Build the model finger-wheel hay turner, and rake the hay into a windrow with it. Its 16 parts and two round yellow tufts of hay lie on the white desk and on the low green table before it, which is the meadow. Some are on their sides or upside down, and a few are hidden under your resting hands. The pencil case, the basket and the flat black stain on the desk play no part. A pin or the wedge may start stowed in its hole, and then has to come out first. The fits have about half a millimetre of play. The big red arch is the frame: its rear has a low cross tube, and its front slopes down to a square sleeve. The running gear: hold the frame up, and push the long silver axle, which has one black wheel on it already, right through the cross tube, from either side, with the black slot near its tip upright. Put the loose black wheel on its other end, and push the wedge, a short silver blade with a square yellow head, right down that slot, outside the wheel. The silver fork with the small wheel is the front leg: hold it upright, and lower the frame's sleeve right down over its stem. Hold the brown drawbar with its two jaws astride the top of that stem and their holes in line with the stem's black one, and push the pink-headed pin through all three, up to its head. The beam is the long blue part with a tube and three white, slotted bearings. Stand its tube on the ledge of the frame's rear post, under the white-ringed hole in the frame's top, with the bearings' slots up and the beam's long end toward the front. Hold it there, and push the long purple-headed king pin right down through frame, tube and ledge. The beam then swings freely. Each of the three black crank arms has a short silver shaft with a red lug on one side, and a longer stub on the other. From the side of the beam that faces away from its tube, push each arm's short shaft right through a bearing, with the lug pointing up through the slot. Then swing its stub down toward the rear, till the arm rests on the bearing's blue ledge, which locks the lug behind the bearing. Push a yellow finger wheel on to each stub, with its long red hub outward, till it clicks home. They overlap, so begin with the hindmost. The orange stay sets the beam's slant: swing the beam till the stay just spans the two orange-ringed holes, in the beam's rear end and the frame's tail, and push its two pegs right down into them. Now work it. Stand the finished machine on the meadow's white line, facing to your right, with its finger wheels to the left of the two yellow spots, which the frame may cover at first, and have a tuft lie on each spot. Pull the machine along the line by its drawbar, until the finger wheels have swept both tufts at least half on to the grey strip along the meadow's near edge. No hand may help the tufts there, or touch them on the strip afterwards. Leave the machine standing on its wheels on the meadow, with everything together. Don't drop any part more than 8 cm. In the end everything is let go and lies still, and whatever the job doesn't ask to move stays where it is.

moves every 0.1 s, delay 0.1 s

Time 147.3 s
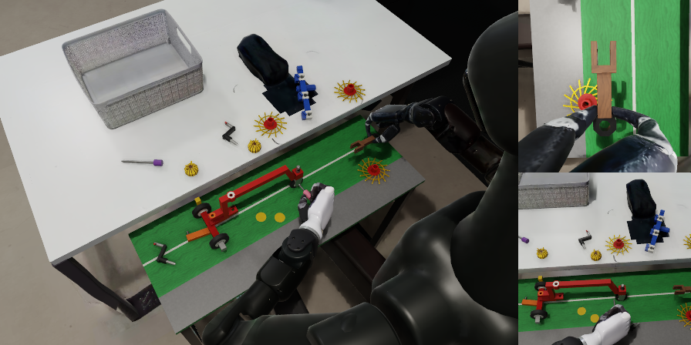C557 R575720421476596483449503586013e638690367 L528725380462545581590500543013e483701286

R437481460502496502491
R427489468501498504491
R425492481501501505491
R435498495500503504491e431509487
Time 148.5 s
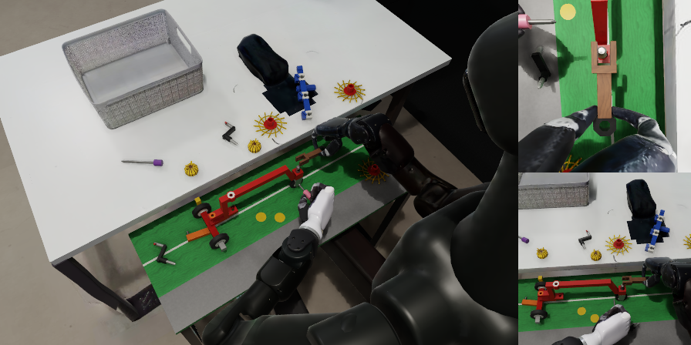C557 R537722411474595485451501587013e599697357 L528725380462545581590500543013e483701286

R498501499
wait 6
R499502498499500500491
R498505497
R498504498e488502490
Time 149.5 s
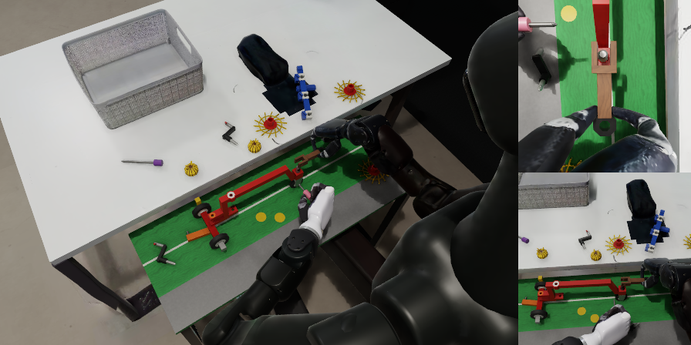C557 R536723411474595485451501587013e599698357 L528725380462545581590500543013e483701286

R499502498e488502491
R495501494
R495501494
R499501498
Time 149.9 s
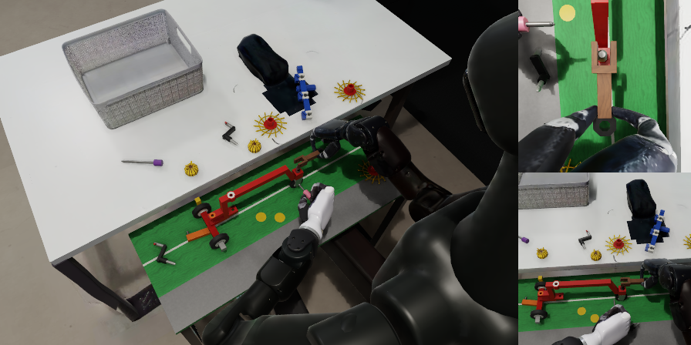C557 R536723411474596485451500587013e596698354 L528725380462545581590500543013e483701286

hold
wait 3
R500501499499501500491
R501502499498501500491
R500502499
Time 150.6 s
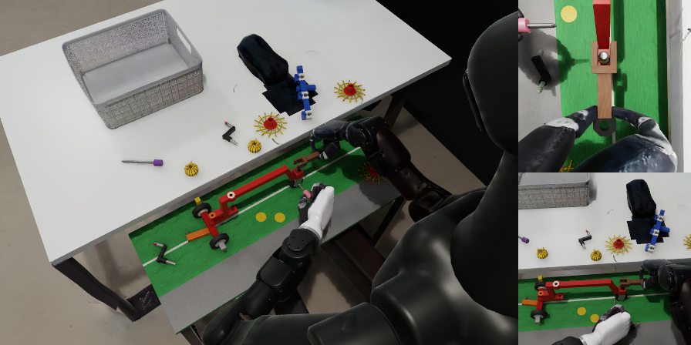C557 R536724410475595484451502587013e596698354 L528725380462545581590500543013e483701286

R500503500e491501492
R500503501e490501490
R496503496
R496503496
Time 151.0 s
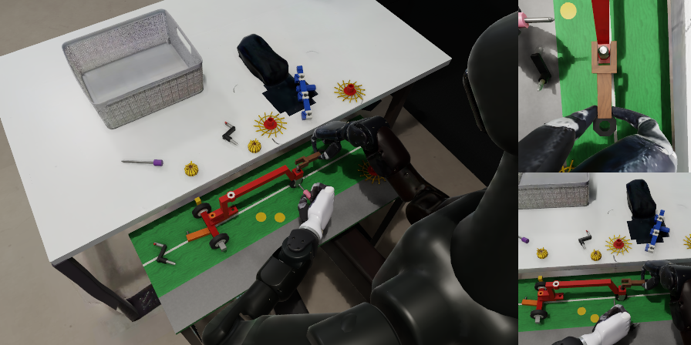C557 R537725410475595483452503588013e594699352 L528725380462545581590500543013e483701286

R499503500
R500504501
R500504501
R500505500
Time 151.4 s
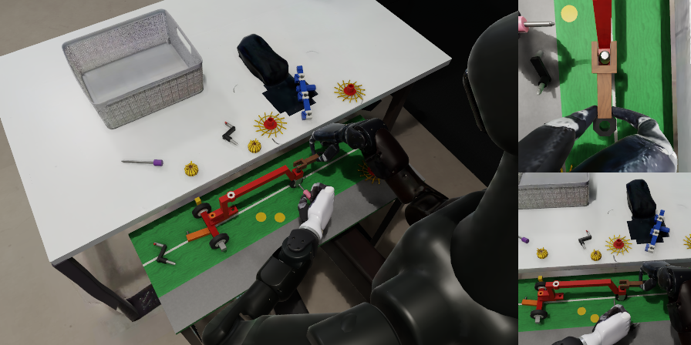C557 R536726410474595483452503588013e594699351 L528725380462545581590500543013e483701286

R500505500
R500506500
R500506501e496501494
R500506500e496501494
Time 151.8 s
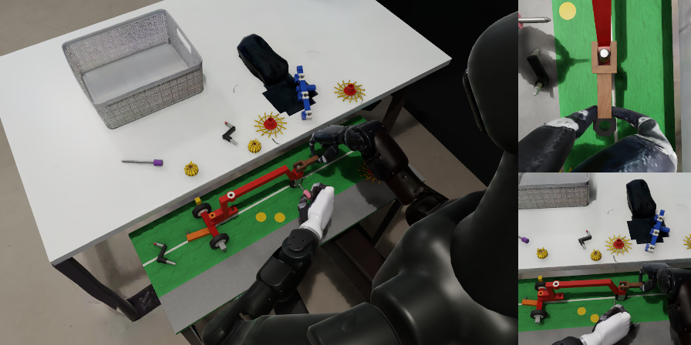C557 R536728410475595483452503588013e594699351 L528725380462545581590500543013e483701286

R498506498
R499504499
hold
hold
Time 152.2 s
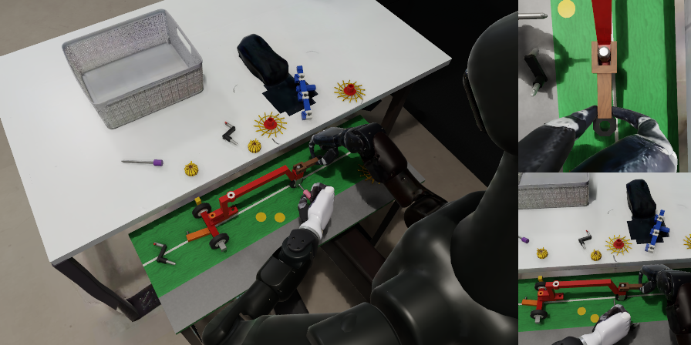C557 R536730410474595483452503588013e593699349 L528725380462545581590500543013e483701286

hold
L506504503497500507491
L510508506493500513491
L514507512492501514491
L512505515494502513491e502487539
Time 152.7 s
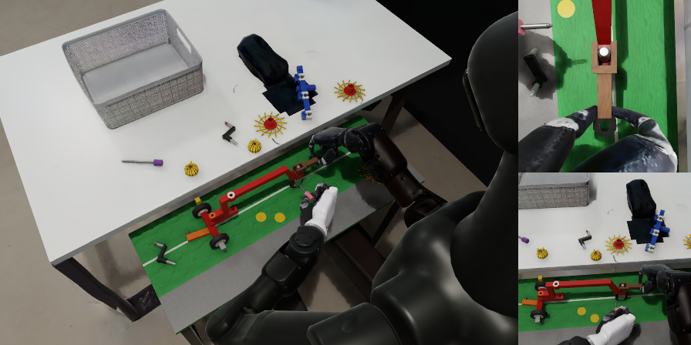C557 R536730410474595483452503588013e593699349 L530728381456545578589513543013e484701291

L509504514495501511491e499484539
L504500510498501507491
L499499509500501504491
L498501508e494487517
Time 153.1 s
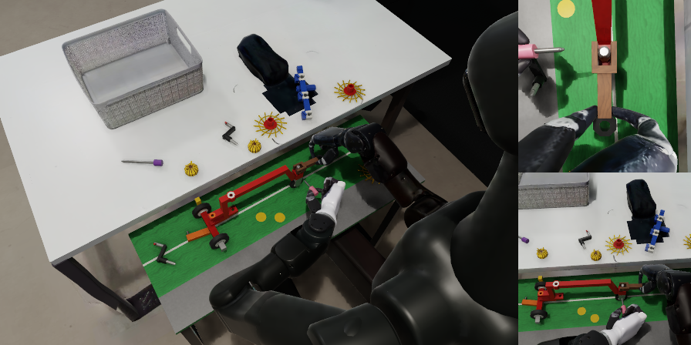C557 R536730410474595483452503588013e593699349 L533730386452544576588526541013e485697302

L497502507499500502491e492485519
L495498509
L494498509
L495500507e494488513
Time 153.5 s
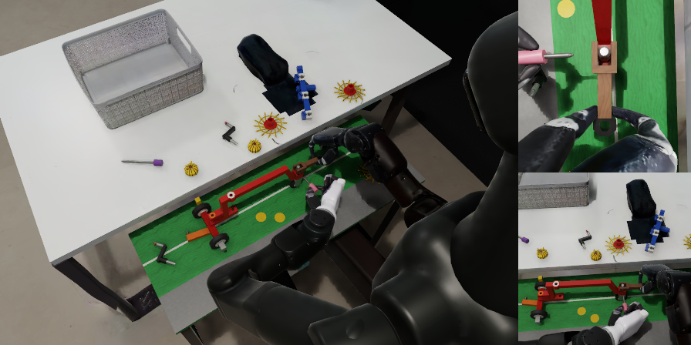C557 R536730410474595483452503588013e593699349 L533730388451543576587528540013e483693308

L496500506e493486514
L495498505
L495499502
L498501500
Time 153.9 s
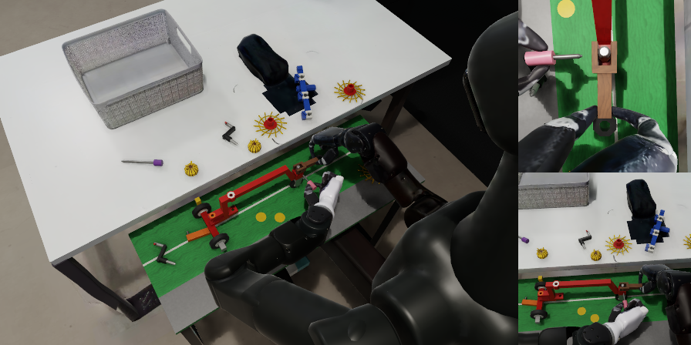C557 R536730410474595483452503588013e593699349 L532730390452543576588528539013e482690311

L498500500
L498500500
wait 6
L499500501501501501491
L498500501503503502491
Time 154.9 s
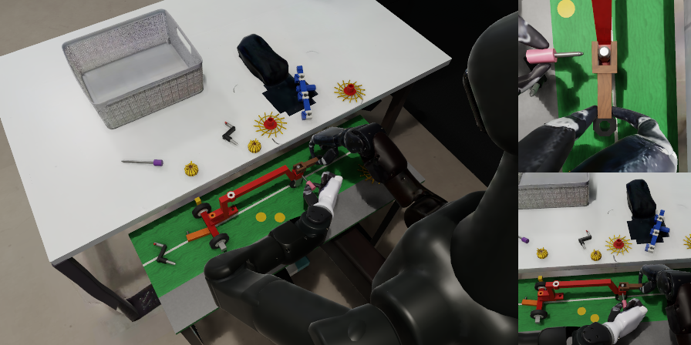C557 R536730410474595483452503588013e593699349 L532730390451543576587528540013e482689311

L498499502504503503491
L498500501504503503491
L500500501503503501491e496493505
L500501501e496493506
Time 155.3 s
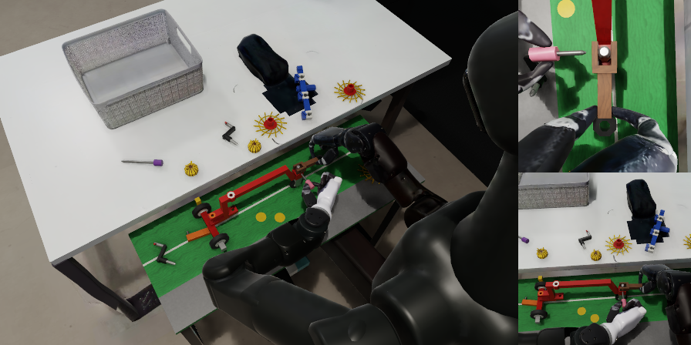C557 R536730410474595483452503588013e593699349 L531730390453538579588529538013e481689311

L498500504
L497499505
L497500505
L499500505
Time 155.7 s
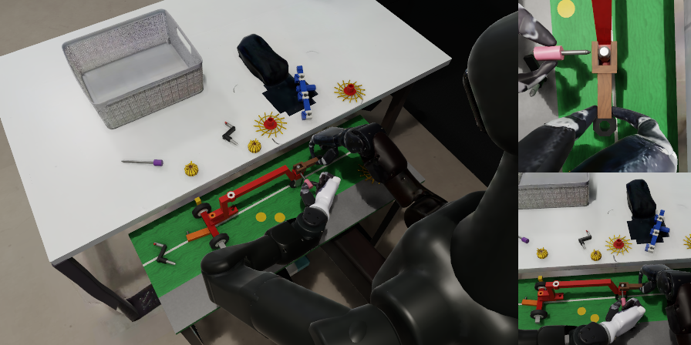C557 R536730410474595483452503588013e593699349 L530730392453537580588529538013e480687312

L499500504
L499499504
L499499503
L499499503
